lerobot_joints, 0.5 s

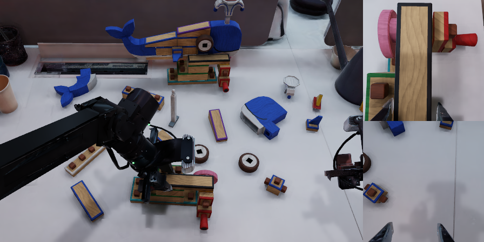R joints -11 74 60 -40 -9 -13, 342 -335 168, 57 6 -82, 11 -99 1, 40. L joints -29 114 92 -52 24 60, 349 25 98, -1 -50 -87, -100 4 -1, 40. Camera 6 2 707, 64 0 -77, 1 -100 1
{"right_j1.pos": -10.6, "right_j2.pos": 73.6, "right_j3.pos": 59.7, "right_j4.pos": -40.1, "right_j5.pos": -8.9, "right_j6.pos": -13.3, "right_grip.pos": 45, "left_j1.pos": -29.1, "left_j2.pos": 113.6, "left_j3.pos": 92.4, "left_j4.pos": -52.0, "left_j5.pos": 24.1, "left_j6.pos": 60.3, "left_grip.pos": 45}

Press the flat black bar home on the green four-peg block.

{"right_j1.pos": -10.6, "right_j2.pos": 73.6, "right_j3.pos": 59.7, "right_j4.pos": -40.1, "right_j5.pos": -8.9, "right_j6.pos": -13.3, "right_grip.pos": 45, "left_j1.pos": -28.8, "left_j2.pos": 113.5, "left_j3.pos": 92.5, "left_j4.pos": -51.9, "left_j5.pos": 25.0, "left_j6.pos": 60.2, "left_grip.pos": 43}
